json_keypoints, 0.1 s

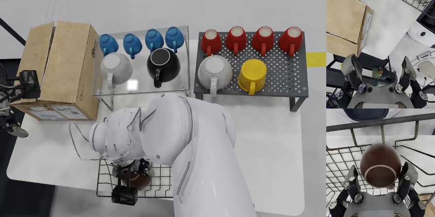R 275 44 31, -21 1 -98, 8 100 -1, 106. L 382 307 264, 4 -8 -100, -91 -41 0, 106. Camera 155 -209 887, 36 19 -91, 6 -98 -18
{"right": {"points": [299.4, 43.4, 148.4, 269.7, -18.2, 31.5, 279.8, 106.9, 30.4]}, "left": {"points": [376.8, 316.5, 383.6, 324.3, 280.6, 263.8, 439.3, 332.7, 264.4]}}

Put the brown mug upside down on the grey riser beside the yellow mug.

{"right": {"points": [296.4, 43.5, 133.7, 266.5, -18.8, 16.8, 276.7, 107.6, 15.7]}, "left": {"points": [376.9, 316.7, 383.6, 324.1, 280.8, 263.8, 439.7, 332.9, 264.4]}}
